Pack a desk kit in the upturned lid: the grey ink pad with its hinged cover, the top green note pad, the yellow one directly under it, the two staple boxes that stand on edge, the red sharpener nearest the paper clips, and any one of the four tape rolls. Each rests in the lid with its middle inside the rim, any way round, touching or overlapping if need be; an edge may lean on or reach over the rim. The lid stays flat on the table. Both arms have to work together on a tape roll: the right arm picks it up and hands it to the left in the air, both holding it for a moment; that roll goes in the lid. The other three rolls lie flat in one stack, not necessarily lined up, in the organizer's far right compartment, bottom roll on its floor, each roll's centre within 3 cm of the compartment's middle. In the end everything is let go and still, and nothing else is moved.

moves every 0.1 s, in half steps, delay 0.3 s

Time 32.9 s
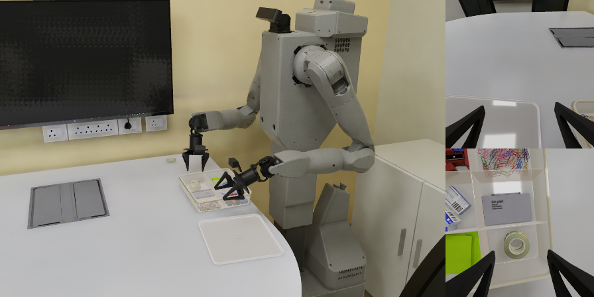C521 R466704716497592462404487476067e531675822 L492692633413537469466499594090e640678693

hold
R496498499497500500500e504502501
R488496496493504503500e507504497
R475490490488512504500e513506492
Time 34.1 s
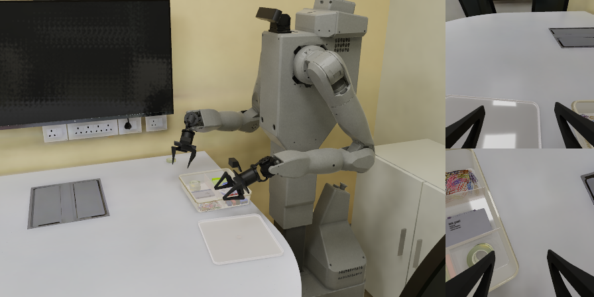C521 R447696715475579443403477510067e538680816 L492692633413537469466499594090e640678693

R418500591474564499500e549518466
R430512609475564497500e552516465
R441524628477566494500e553514467
R460540643483568490500e553512467
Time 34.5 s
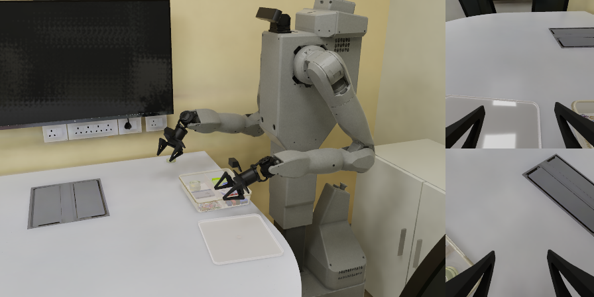C521 R427691726448564444417479552067e546683811 L492692633413537469466499594090e640678693

R478552651486566488500e553510467
R497560653488562486500e552510468
R514568650490560483500e551506470
R531570642494556481500e547506472
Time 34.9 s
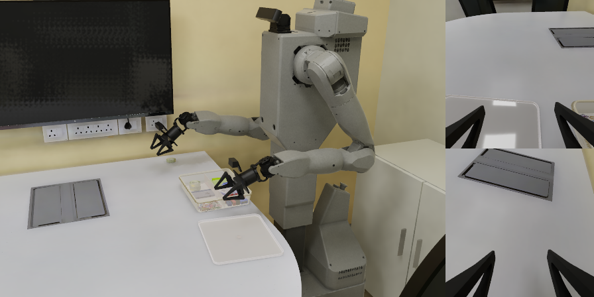C521 R415694754427559466451490587067e555686805 L492692633413537469466499594090e640678693

R542568628494548481500e543504474
R547564614496542482500e538502478
R550558599497538483500e533502482
R546548577498530486500e529500484
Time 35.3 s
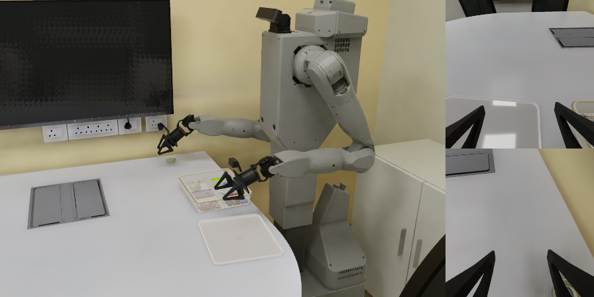C521 R417706785425565494490498600067e564687800 L492692633413537469466499594090e640678693

R537534551497520490500e522500486
R525522530499512494500e513500492
R512510511500506497500e505500496
R503504502
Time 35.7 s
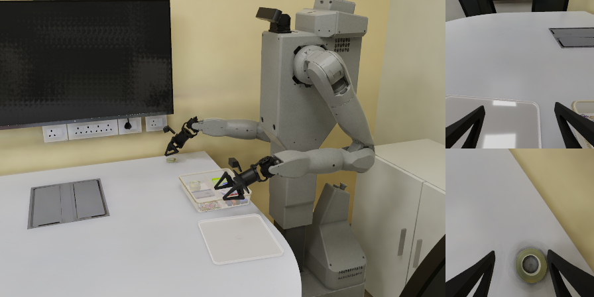C521 R425715804432572510515500599067e570687796 L492692633413537469466499594090e640678693

hold
hold
hold
R499514502
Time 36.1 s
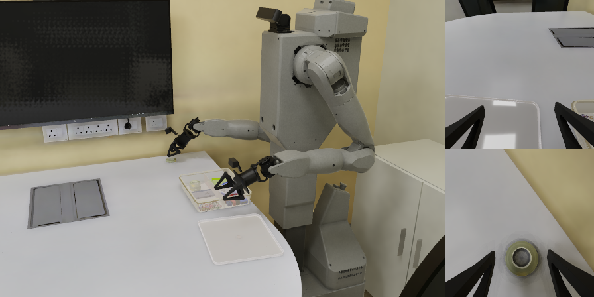C521 R427717806434574513518500598067e571687796 L492692633413537469466499594090e640678693

R499526502
R499528502
R499520502e501494530
R500512497e500494534
R500510503
R499510512
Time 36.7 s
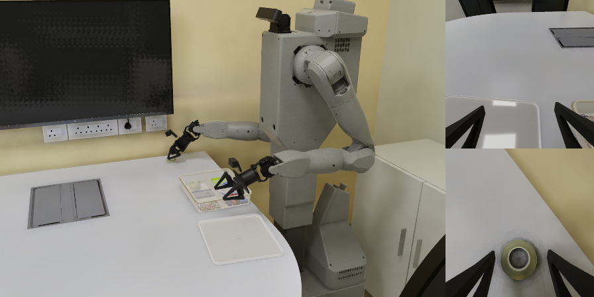C521 R427722807434574513520500598067e571687796 L492692633413537469466499594090e640678693

R499516504
R500516503e499494529
R500510503e498492533
R500504503501498498471
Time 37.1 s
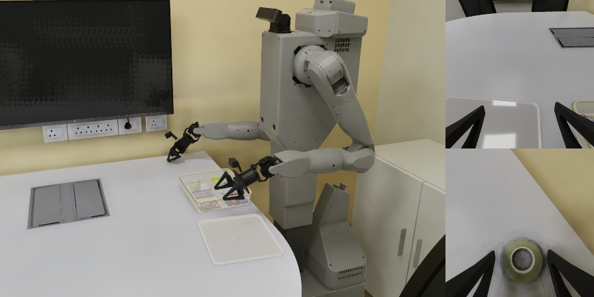C521 R427724806434574512519500598067e571686800 L492692633413537469466499594090e640678693

R497498510503500500471
R498498506502500501484
R499498502502500501488
R500500500500500500488
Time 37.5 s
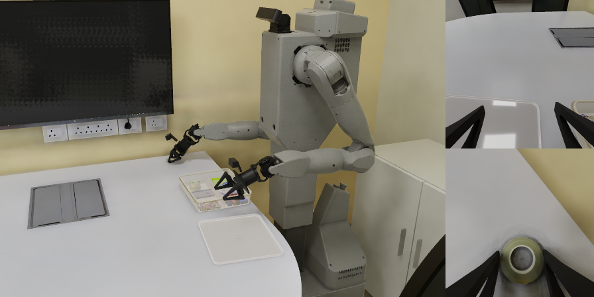C521 R427726806434574512519500598053e572685804 L492692633413537469466499594090e640678693

R499500502500500500488
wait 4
R505474486499498502490 L496498509495504504495
R510448473499496502490 L489494519487510508495
R509426463498494503490 L485494524483512510500
R505450472e504494522 L492502514489508505500
R508464464489488509490e515484555 L492500519487510508500
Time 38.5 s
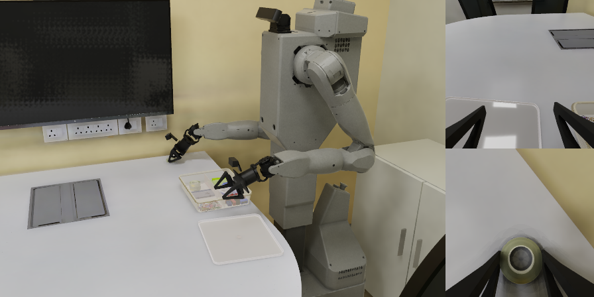C521 R428724805434574512518500598051e572685804 L491691633411534469467501595086e640678692

R512466452485476514490 L484492530481516513500
R518464447483472517490 L481494538478520514500
R517466441482472519490 L481496533476518513500
R517472434480470518490e518466579 L481494533475518514500
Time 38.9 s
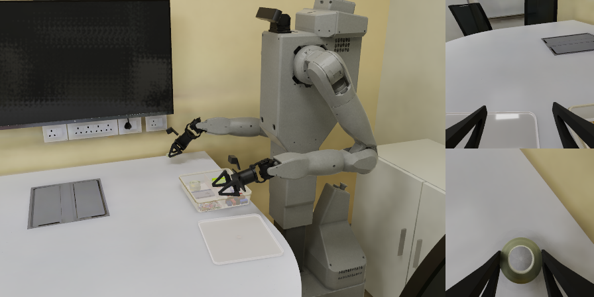C521 R429715797431572503511506599051e574684808 L488689638407524473474509596084e642678688

R517472438480468518490e509464580 L479492537475520514500
R516470443480466518490 L477490533475518514500
R514470446483470517490 L477490533477518515500
R514470442480472518490 L477490535477518515500
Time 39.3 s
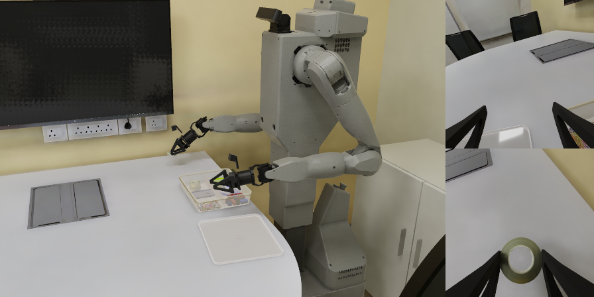C521 R432709784424561479490521597051e579679820 L485688646402511482485522596084e643678682

R517472434478470517490 L478490534477518515500
R517472438480470518490 L478490531475518514500
R514474442480470518490 L477488533474518516500
R513474443480470518490 L477488533476518517500
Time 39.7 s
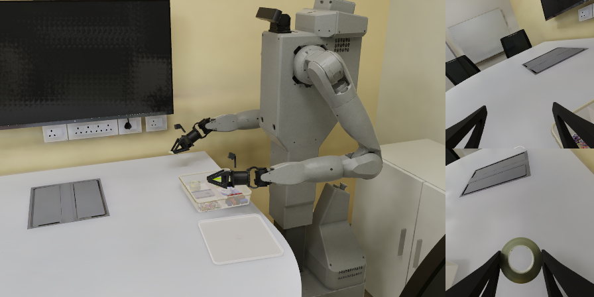C521 R435702773424546455466531589051e580674830 L480686653400499494494537593084e642679675

R514476442481470516490 L477488533477518515500
R513474440480470518490 L477490533477518515500
R508466440479472519490 L477488533476518517500
R508468440479472519490 L477490533477520515492
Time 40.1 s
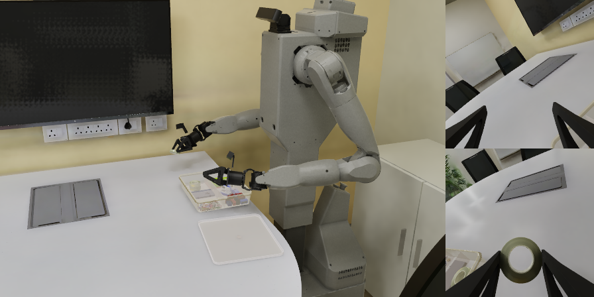C521 R439697760432529433444538574051e578673833 L476683661401488508501552586084e638680668

R511468439478470517490 L477488533477518515492
R510468441478470517490 L477488533476518517500
R506466443479472519490 L476488534476518517500
R507466441479472519490 L476490534475518514500
